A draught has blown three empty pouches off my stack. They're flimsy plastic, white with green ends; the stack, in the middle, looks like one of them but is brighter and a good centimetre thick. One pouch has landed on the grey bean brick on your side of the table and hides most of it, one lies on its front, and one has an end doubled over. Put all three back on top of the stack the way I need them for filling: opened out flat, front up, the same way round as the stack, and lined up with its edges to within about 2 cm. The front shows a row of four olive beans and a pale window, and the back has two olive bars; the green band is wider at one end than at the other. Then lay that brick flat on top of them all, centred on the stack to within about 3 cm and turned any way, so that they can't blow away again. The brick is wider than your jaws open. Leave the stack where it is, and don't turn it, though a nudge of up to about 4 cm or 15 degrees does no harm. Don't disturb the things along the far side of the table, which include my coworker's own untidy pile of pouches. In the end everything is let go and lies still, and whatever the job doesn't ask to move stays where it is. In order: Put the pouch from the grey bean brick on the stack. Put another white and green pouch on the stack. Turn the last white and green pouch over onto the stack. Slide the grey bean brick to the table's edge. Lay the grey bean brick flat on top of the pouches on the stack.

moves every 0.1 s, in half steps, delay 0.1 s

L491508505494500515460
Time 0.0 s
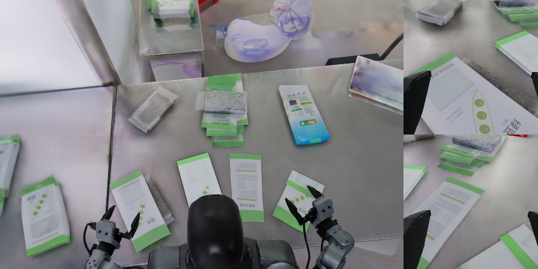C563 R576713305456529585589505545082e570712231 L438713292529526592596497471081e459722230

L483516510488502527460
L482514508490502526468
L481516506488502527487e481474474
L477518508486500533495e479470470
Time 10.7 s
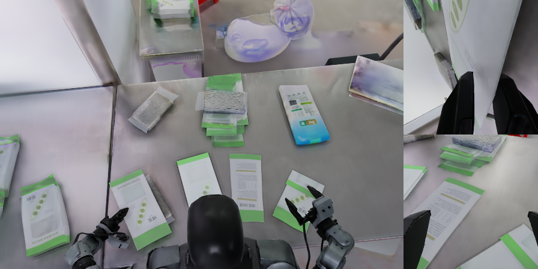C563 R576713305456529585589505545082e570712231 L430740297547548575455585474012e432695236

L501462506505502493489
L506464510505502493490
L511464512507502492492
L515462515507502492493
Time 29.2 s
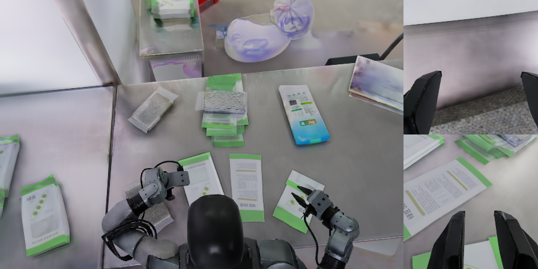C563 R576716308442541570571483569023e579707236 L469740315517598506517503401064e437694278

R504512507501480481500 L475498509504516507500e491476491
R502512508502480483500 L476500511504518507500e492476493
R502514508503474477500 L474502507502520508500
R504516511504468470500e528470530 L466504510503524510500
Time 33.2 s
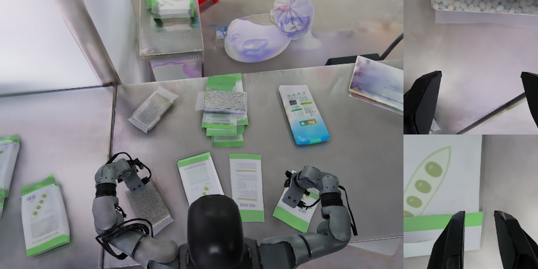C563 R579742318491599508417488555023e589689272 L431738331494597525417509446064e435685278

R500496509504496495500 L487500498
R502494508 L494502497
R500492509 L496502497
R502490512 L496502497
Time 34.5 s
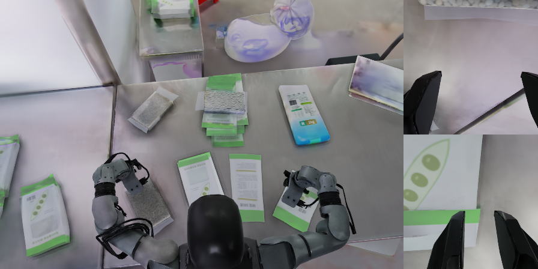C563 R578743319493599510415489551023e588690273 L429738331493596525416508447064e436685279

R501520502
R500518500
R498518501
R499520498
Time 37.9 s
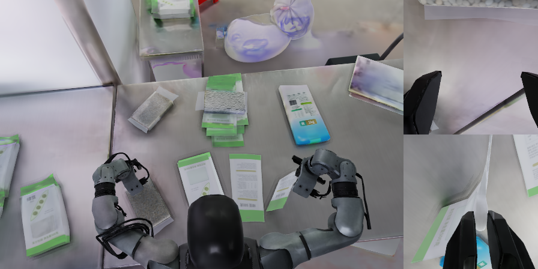C563 R579713320493599509415489551009e588672274 L429738331493596525416508447064e436685279

hold
hold
hold
hold
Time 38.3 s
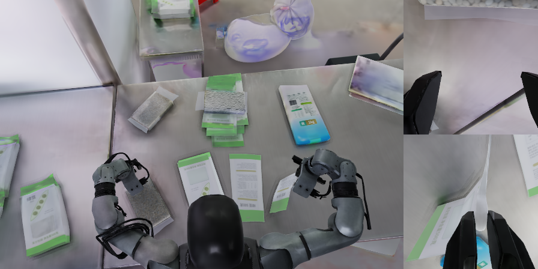C563 R579713320493599509415490551009e588672274 L429738331493596525416508447064e436685279

hold
hold
R471500502501488502492
R440502504501474506492
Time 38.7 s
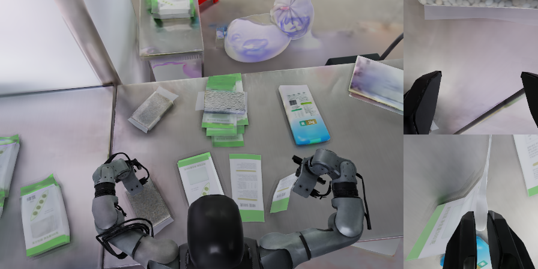C563 R579713320493599509415489551009e588672274 L429738331493596525416508447064e436685279

R443502504503474505492
R437502505502472508492
R428500506504468507492
R440500504503472505492e492496518
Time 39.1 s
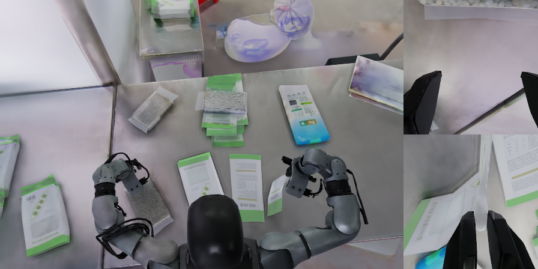C563 R571713320489599509410486541009e588673276 L429738331493596525416508447064e436685279

R440502499501472506492e490492519
R434508500499468507492
R443512497498472505492
R442508498500474504492
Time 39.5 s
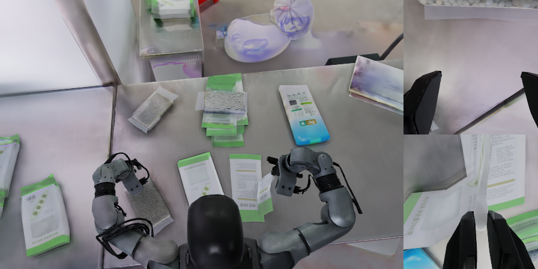C563 R557713322481598508405480522009e586674281 L429738331493596525416508447064e436685279

R432504501502470503492
R444502502502476503492
R447504500503478501492e482490526
R437504498503478501492e477488529
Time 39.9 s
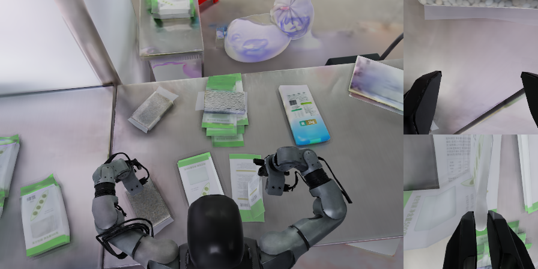C563 R547713322476597505403476507009e583676286 L429738331493596525416508447064e436685279

R423508497502474499492
R423516493497476499492
R426510495499478498492
R427506497501480497492
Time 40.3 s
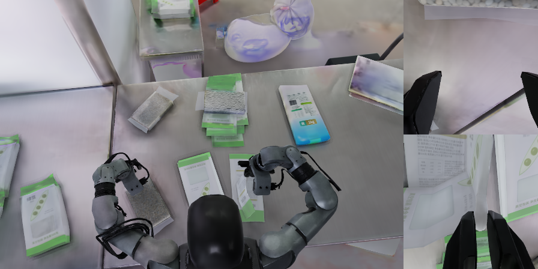C563 R534715321475597502403475494009e578676292 L429738331493596525416508447064e436685279

R427506497503480498492e458488535
R427506497503482498492e454482532
R429508496503482496492
R427512492499482498492
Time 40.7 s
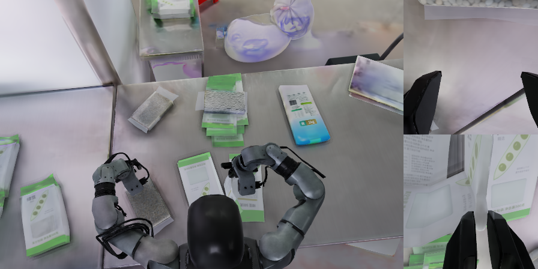C563 R523715321474597501405475484009e572675297 L429738331493596525416508447064e436685279

R428512494502486499492
R430512493503490498492
R431518491503494498492e449490519
R431522488e451490516
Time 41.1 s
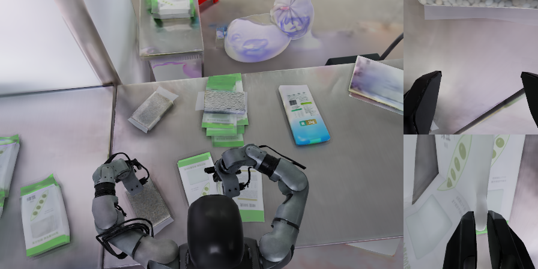C563 R508718318475597496407475474009e561677303 L429738331493596525416508447064e436685279

R438534487
R441540485
R446544489
R449550490
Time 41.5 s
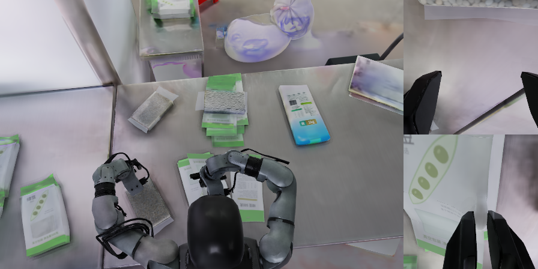C563 R497724315475597496407475474009e553678305 L429738331493596525416508447064e436685279

R452554492
R458554494
R474536498
R482532501
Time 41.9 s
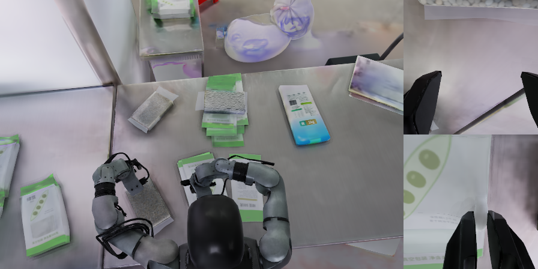C563 R490733313475597495407475474009e546683306 L429738331493596525416508447064e436685279

R484532500
R482534496
R486522499
R488518500
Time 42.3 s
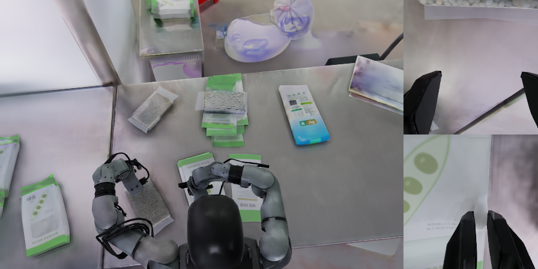C563 R487739312476597496406475475009e543687305 L429738331493596525416508447064e436685279

R490516499
R491516496
R491514496
R491514496
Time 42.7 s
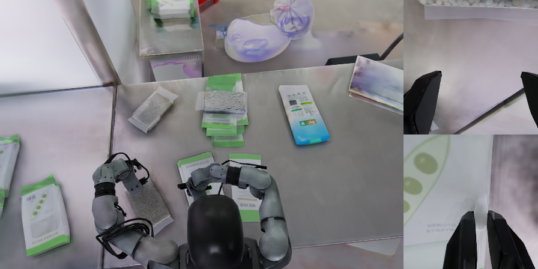C563 R486742312476597497406476476009e542688305 L429738331493596525416508447064e436685279

R491514496
R491514496
R491508496
R494502497
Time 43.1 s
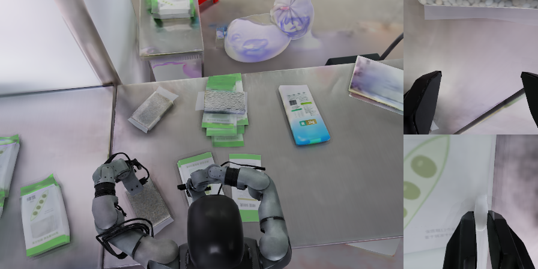C563 R486745312476597497406476476009e541689304 L429738331493596525416508447064e436685279

R494500497
R494498497
R494498497
R495498496503494501492
R496498497
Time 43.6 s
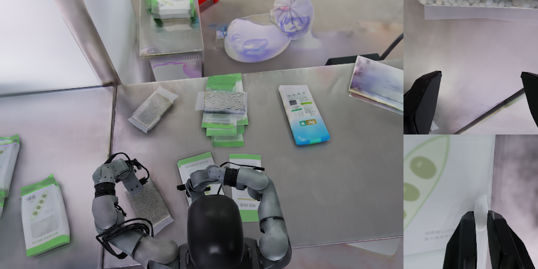C563 R485745312476597497406476476009e541690304 L429738331493596525416508447064e436685279

R496498497
R497498499
hold
hold
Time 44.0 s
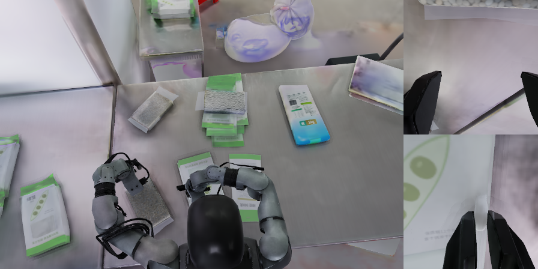C563 R485745312476597498406476474009e541689304 L429738331493596525416508447064e436685279

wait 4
R500500500500500500514
R500500500500500500512
R500500500500502500509
hold
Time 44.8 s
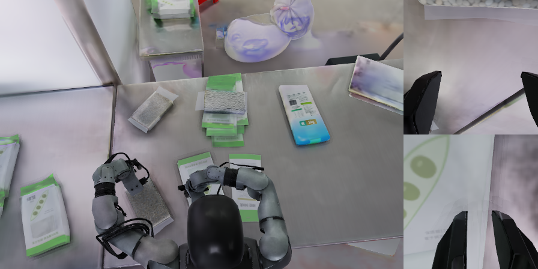C563 R485745312475597498407476474019e540689304 L429738331493596525416508447064e436685279

hold
hold
R513464502
R523428503501502497500
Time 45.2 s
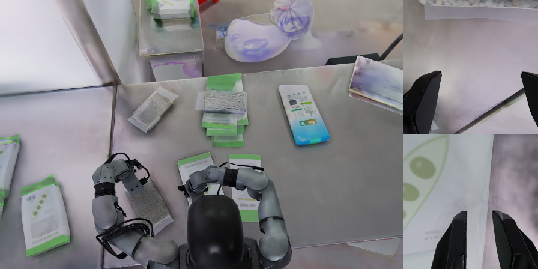C563 R485745312476597498407476474019e541689304 L429738331493596525416508447064e436685279

R544432501499506494500
R560460496498508492500
R561484498497510490500
R562494500499510489500
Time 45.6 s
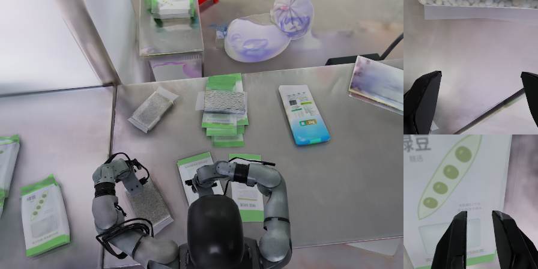C563 R494735314481598501404482478019e549684305 L429738331493596525416508447064e436685279

R567498502499510489500
R565500502499510489500
R567502502499510489500
R573504503498512488500
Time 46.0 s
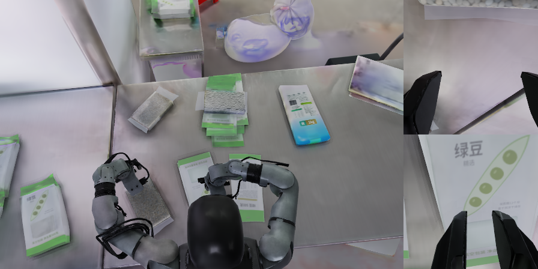C563 R505735316487599502402488483019e556682304 L429738331493596525416508447064e436685279

R570504502499512489500
R569506501498510488500
R574506502499510487500e538478481
R570506502499510487500e534476483
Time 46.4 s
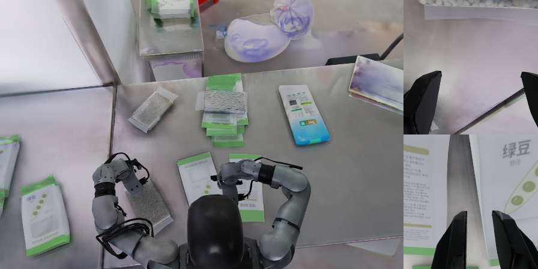C563 R519735318495600504400496492019e565680301 L429738331493596525416508447064e436685279

R572504501498510488500
R574506502498510488500
R569504505499510489500
R571512504499508489500
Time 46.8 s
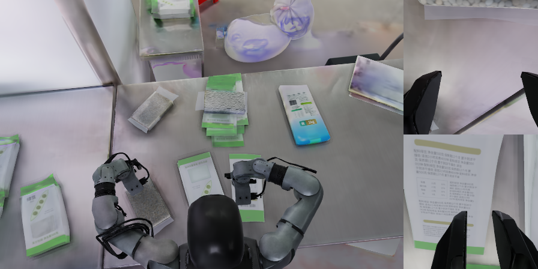C563 R532735319504600505400504499019e571676298 L429738331493596525416508447064e436685279

R572516506499508489500
R569516505500508491500
R546512504499506494500
R538516502
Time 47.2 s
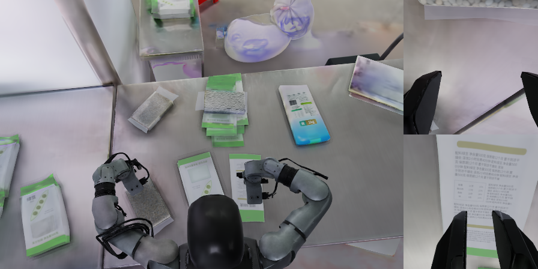C563 R543736320509599505400509502019e575675294 L429738331493596525416508447064e436685279

R536518503
R538520502
R533516502
R528514501
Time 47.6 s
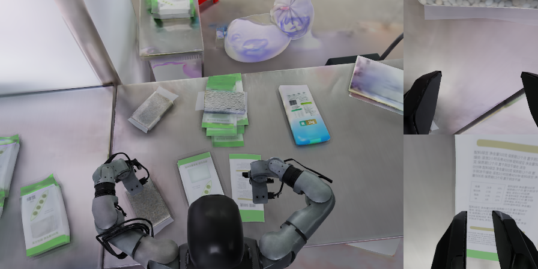C563 R548739321509599505400509503019e577675293 L429738331493596525416508447064e436685279

R523512501
R522512499
R523512501
R523512501
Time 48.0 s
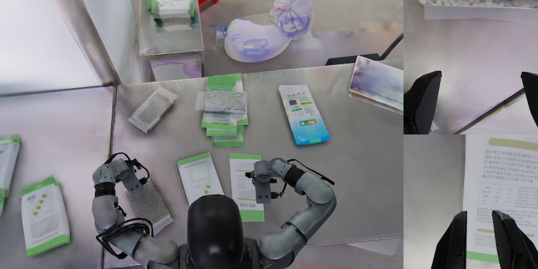C563 R551740321509599505400509503019e578676292 L429738331493596525416508447064e436685279

R522512499
R517510497
R512506498
R510504497
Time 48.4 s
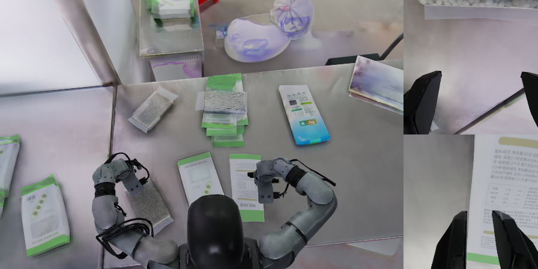C563 R553741322509599505400509503019e578676291 L429738331493596525416508447064e436685279

R509506495
R510504497
R510504497
R506504499
R503504498
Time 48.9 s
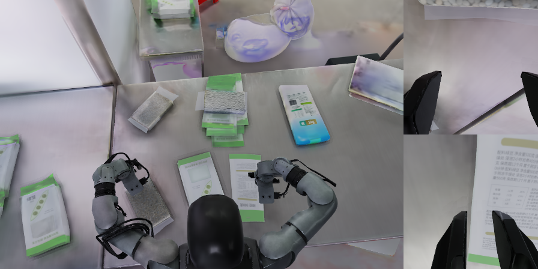C563 R554741321510599504400509503019e578676291 L429738331493596525416508447064e436685279

hold
hold
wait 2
R502514499
R503526501
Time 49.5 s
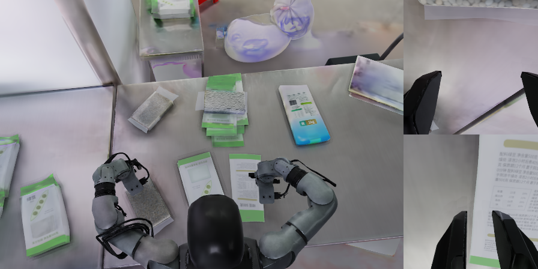C563 R554742321510599504401510503019e579676291 L429738331493596525416508447064e436685279

R504530503
R503518505
R502514503
R502514503
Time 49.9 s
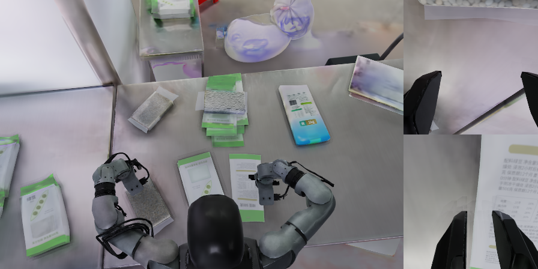C563 R555746321510599503401510503019e578678292 L429738331493596525416508447064e436685279

R501518502
R502516503
R502516503
R502514503
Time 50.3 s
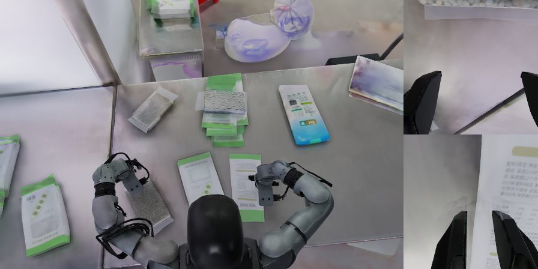C563 R555749321510599503401510503019e578680292 L429738331493596525416508447064e436685279

R501512502
R501506502502502499480
R501502502502500499480
R500500500500500500492
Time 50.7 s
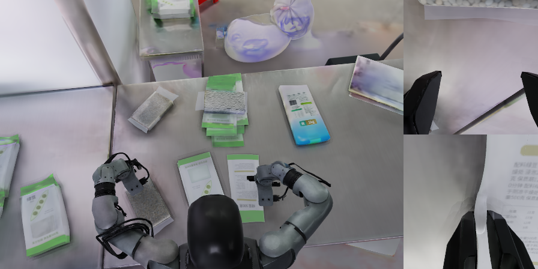C563 R555751321510599504401510504008e578681292 L429738331493596525416508447064e436685279

R500500500500500500493
R500500500500500500493
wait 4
R496478500500498504493
R493456499499496507493
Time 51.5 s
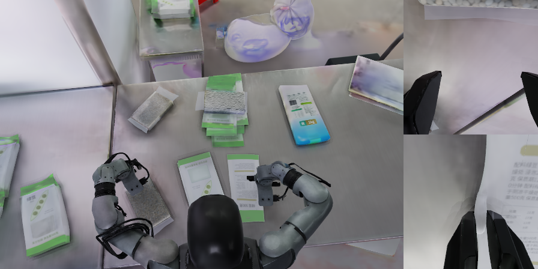C563 R555751322510599504401510504008e578680292 L429738331493596525416508447064e436685279

R487438501500494512493
R481434499499492514493
R478436498499490514493
R476436497499490514493
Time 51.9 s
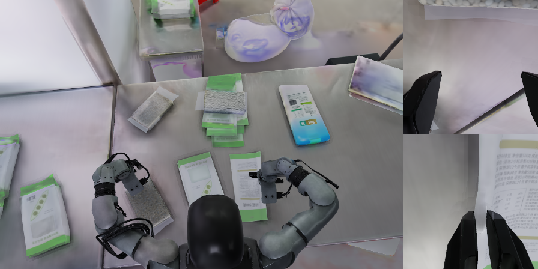C563 R555741322505600505400505502008e579675290 L429738331493596525416508447064e436685279

R468438500499490514493
R463440500499490514493
R457444501499490514493
R454448503499490514493
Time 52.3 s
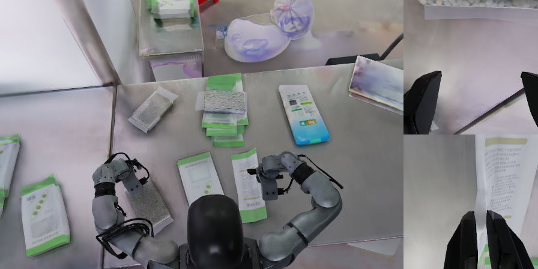C563 R551732322498600504400499496008e579671290 L429738331493596525416508447064e436685279

R449452503499490514493
R445454503499488514493
R443456504499488514493
R442456507499488514493e479500521
